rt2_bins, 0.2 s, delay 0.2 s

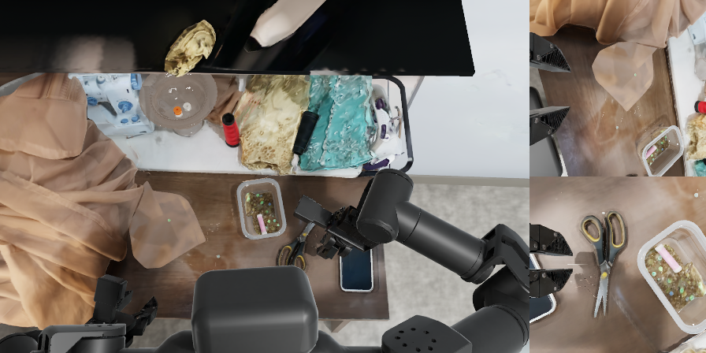R 327 -160 54, 9 19 -98, 90 -44 0, 18. L 170 254 154, 56 -14 -82, -25 -97 0, 48. Camera -8 -29 1223, 40 2 -91, 1 -100 -1

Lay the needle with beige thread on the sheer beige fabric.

0 131 131 117 128 128 128 214 128 128 128 128 128 128 141
